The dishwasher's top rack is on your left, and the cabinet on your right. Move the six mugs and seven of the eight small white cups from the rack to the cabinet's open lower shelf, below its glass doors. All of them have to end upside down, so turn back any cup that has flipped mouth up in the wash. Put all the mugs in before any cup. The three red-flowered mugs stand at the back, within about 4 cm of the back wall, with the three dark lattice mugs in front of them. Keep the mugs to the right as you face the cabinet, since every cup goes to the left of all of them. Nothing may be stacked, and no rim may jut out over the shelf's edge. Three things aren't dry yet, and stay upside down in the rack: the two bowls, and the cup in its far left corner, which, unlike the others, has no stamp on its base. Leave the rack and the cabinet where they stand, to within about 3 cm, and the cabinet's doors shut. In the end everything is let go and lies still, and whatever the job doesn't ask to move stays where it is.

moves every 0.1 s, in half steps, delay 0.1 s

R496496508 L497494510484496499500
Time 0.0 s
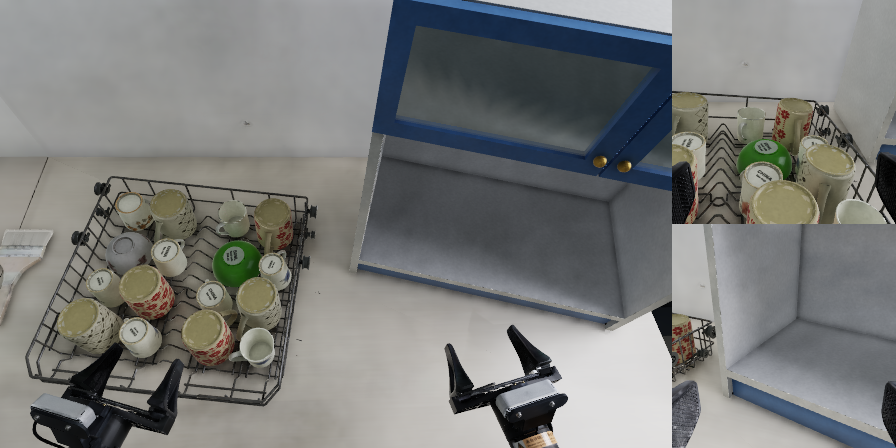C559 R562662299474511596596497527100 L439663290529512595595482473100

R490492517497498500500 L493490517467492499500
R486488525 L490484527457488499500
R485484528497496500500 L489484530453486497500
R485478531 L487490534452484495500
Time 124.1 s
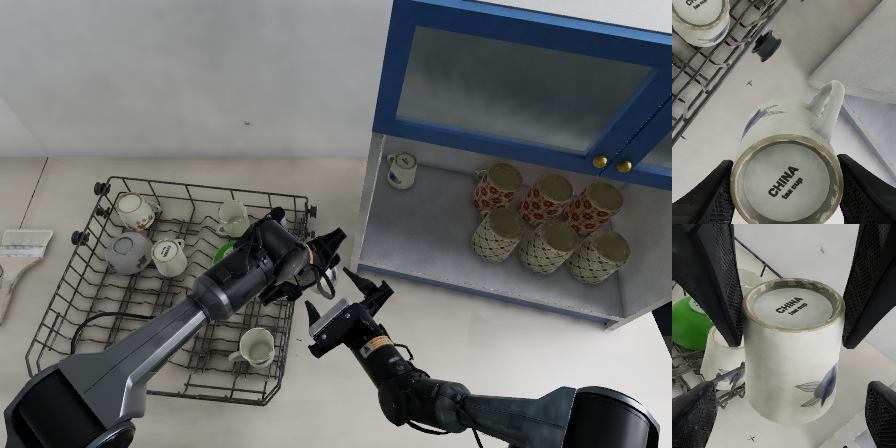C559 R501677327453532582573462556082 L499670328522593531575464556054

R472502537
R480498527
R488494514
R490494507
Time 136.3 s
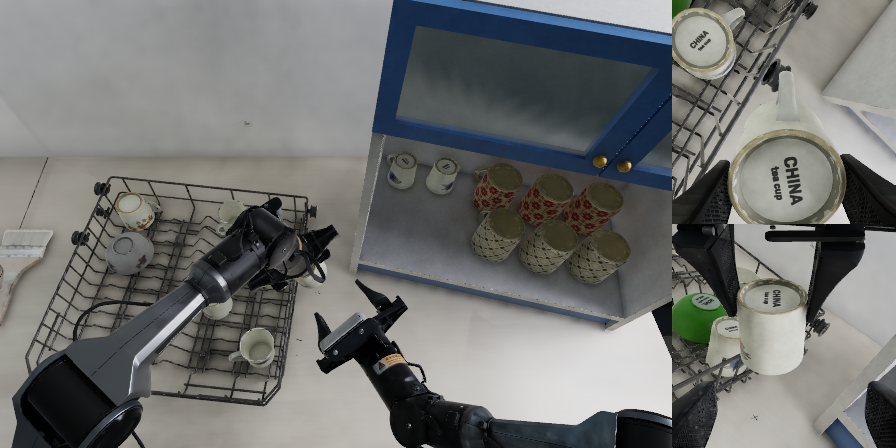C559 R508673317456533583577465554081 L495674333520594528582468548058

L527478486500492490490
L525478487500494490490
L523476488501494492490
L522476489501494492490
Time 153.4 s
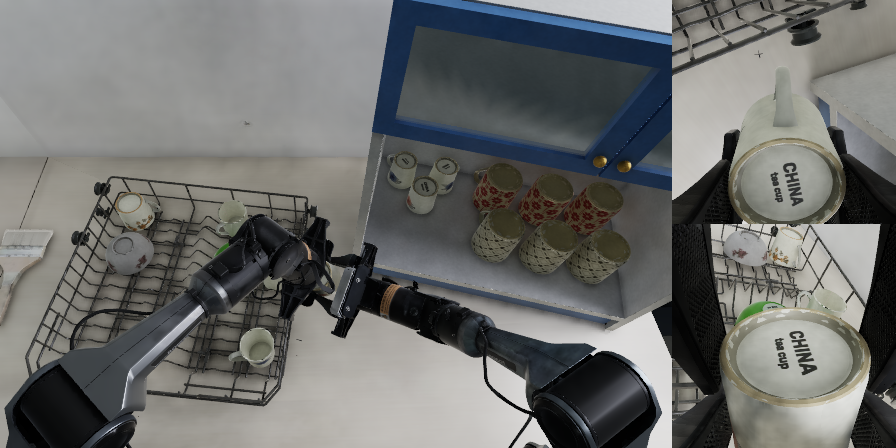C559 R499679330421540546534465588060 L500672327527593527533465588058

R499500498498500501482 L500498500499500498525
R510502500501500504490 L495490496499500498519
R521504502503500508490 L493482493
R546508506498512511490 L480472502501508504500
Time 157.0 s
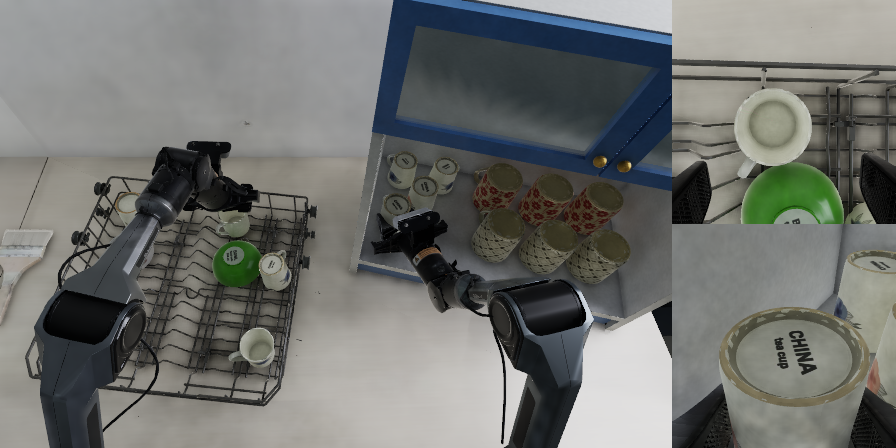C559 R539696376467531589594500535060 L454686372509594534600492495082

L491514501
R500494503 L491510501
R501494502 L493510500
R501494502 L493510500
R501494502 L494510499
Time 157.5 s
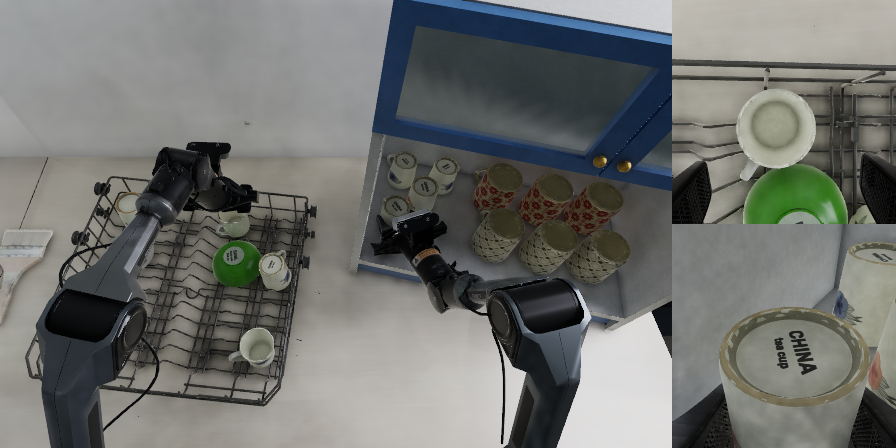C559 R539696376467531589594499535060 L453687372509594533600493494082

R501494502 L497508500
R501496502
hold
hold
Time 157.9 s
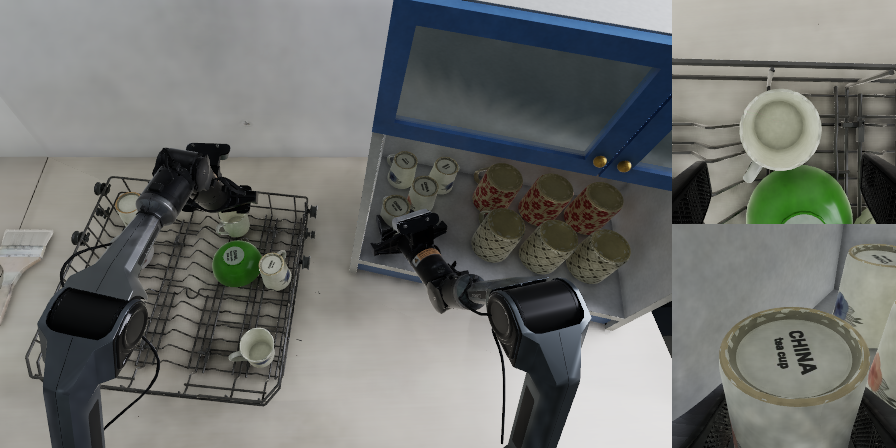C559 R539696376467531589594499535060 L453688373508594533600493494082

hold
R500498500500500500514 L502520506494500502500
R500498500500500500514 L503542515490500503500
R500496500500500500511 L503560518488500504500
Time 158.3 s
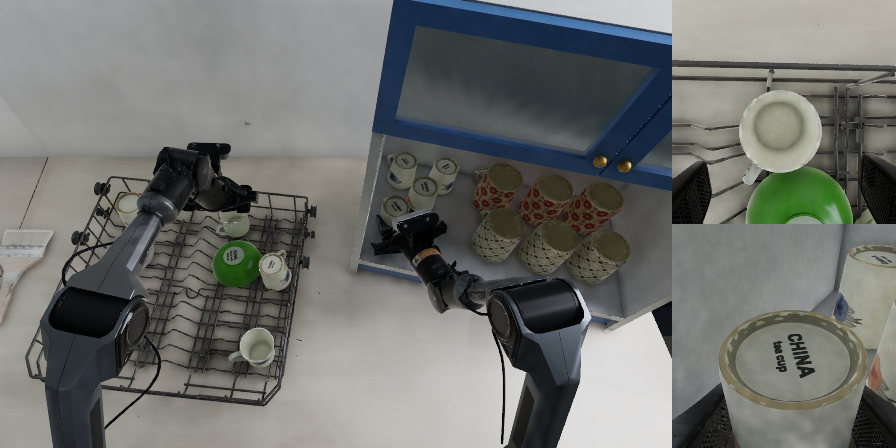C559 R539696376467530590594499535072 L453691374508595530600493495082

L502570516488500504500
R507494483 L502566513492500503500
R513490466 L503556515
R519488444 L502538513
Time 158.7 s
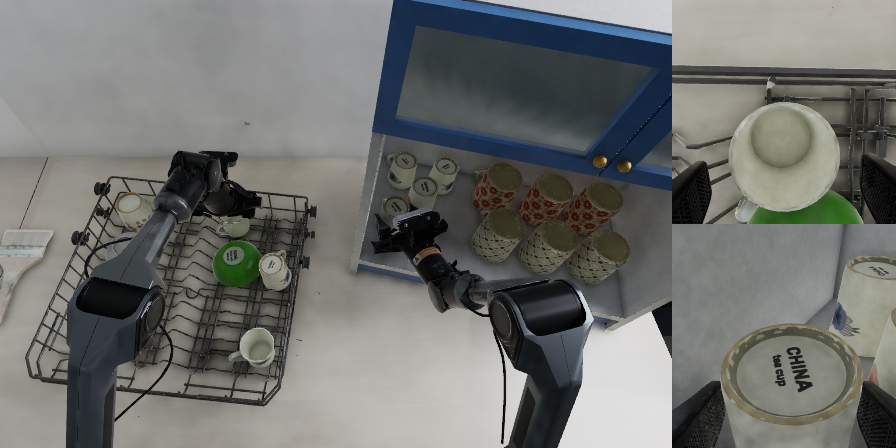C559 R539693375467529590594499535073 L453702375507597524600495495082

R524488431 L503522515
R516490422492502506500 L504506512
R503490419488504514500 L503500510
R488498418481506526510 L504496509
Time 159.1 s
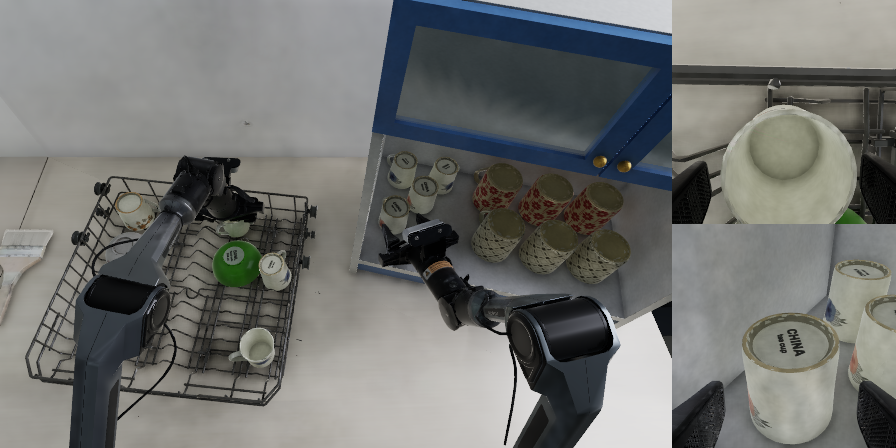C559 R542689364467530590594501534073 L453705376506597524600495495082

R477504420477510534510 L503498508
R471508425475512540505 L503498508
R471510429473514541500 L503498508
R468508439474514543500 L502500506503500500460
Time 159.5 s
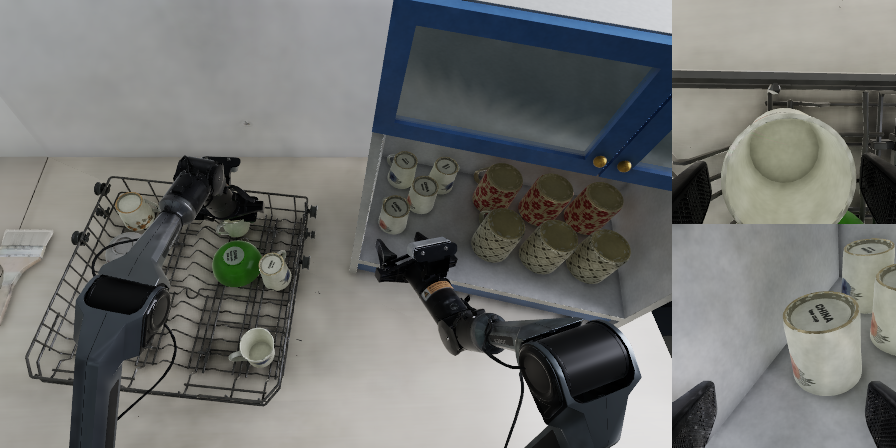C559 R538687353466531589593523527082 L453705377506597525600495495082

R466504443474512543500 L501500504502500499460
R462498451477512544500 L501500502500500500473
R460494455478510545500 L501502502500500500481
R461492459479510547500 L501478502502500499481
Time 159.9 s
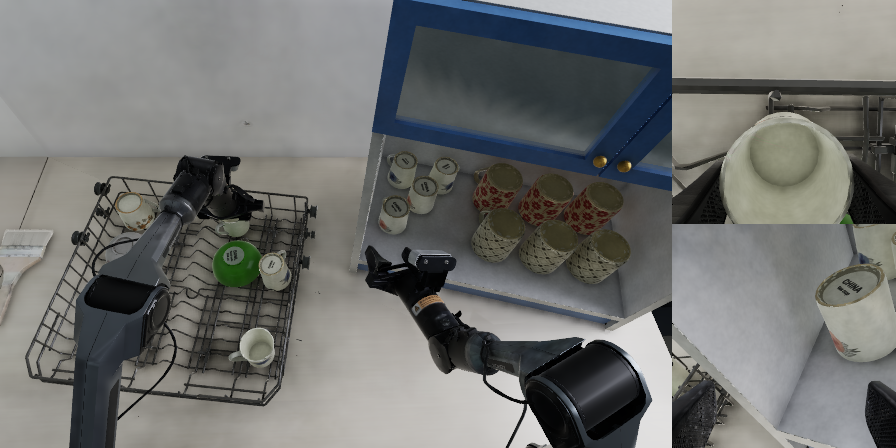C559 R530682345464529589584551517082 L453705377506596526600495495061

R462490461481508546500 L501454502504500499481
R462488464480508544500 L500426500509500499490
R463486465482506543500 L500404497512500496490
R476496473485504531500 L500418497510500497490
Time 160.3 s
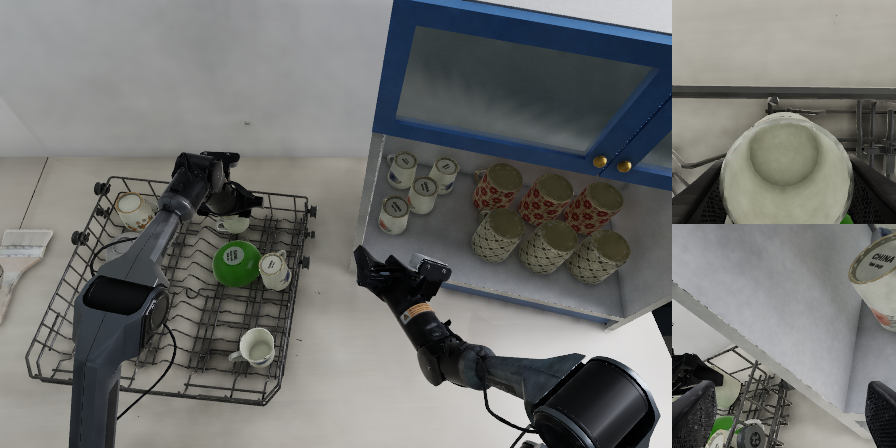C559 R524678341461526589571570511082 L454698378507596529600494495061

R474496474485504531500 L502422486512504496490
R469492471483504534500 L505426476511508495490
R464486467483504542500 L517440456505520489490
R464482467481504546500 L532452442500532483490
